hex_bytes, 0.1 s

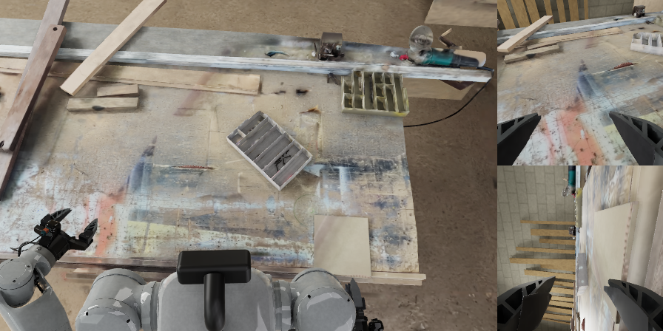R 320 1208 99, 0 9 100, -2 100 -9, 60. L -463 1099 278, 27 57 78, 94 3 -34, 79. Camera 1275, 2 93 37, 100 -2 0

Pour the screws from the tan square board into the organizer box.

8177CC7E17E87DA7F0002800800800800800800000
